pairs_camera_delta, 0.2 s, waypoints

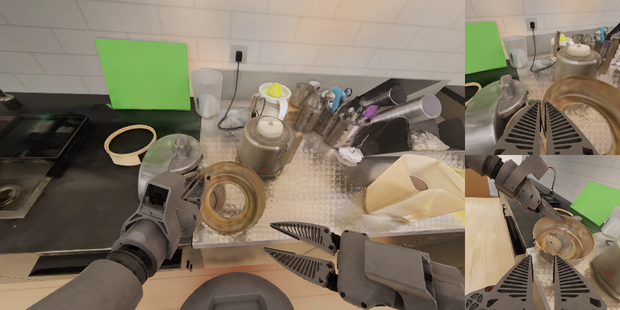R 87 174 352, -78 0 62, 37 -80 47, 40. L -90 66 451, 18 -31 93, 95 28 -9, 8. Camera 563, 7 -64 -76

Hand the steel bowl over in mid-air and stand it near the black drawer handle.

R: position x=-1 y=-1 z=-1 rotation rx=-0.2 ry=+0.0 rz=+0.1 grip=+2 | L: position x=-35 y=-5 z=-6 rotation rx=-0.3 ry=-0.1 rz=-0.1 grip=-8
